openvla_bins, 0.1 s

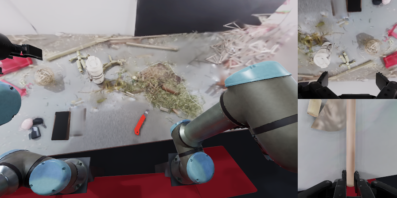R 526 180 918, -12 45 89, 99 8 9, 15. L -422 -147 505, -13 -6 99, -99 0 -13, 88. Camera 858, 11 -44 -89

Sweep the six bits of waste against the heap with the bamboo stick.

124 128 128 128 128 126 1 128 128 128 128 128 128 255
